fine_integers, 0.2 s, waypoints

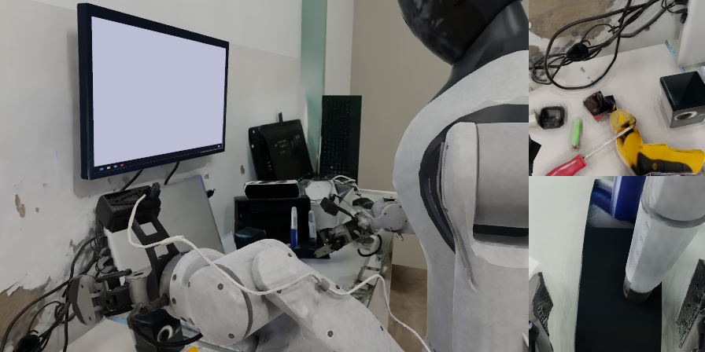R 376 -327 24, 82 40 -41, 44 -90 0, 93. L 459 342 219, 93 -27 -26, -27 -96 1, 120. Camera 73 728 477, 39 -90 -21, -92 -40 0
37596,-32721,2435,-23847,-5582,-15403,9270,45874,34180,21915,23424,-3117,17878,12020

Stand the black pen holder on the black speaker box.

37614,-32748,2389,-23844,-5705,-15286,5222,45874,34180,21915,23424,-3117,17878,12020
